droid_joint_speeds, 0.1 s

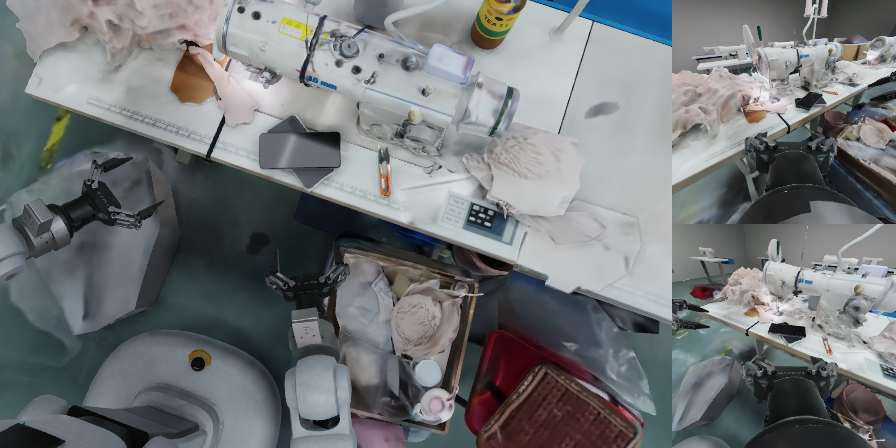R joints -79 41 24 121 40 -41 -4, 479 -224 107, 73 35 -59, 46 -89 4, 102. L joints 72 -53 -12 -118 -31 41 1, 499 100 94, 73 -45 -52, -55 -84 -5, 102. Camera 381 -317 1211, 14 5 -99, 33 -94 0

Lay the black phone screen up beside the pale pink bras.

[0.89, -0.60, -0.84, -0.30, 0.54, -0.01, -0.05, 0.00, -1.10, 0.41, 1.05, 0.38, -0.82, 0.03, -0.23, 0.00]
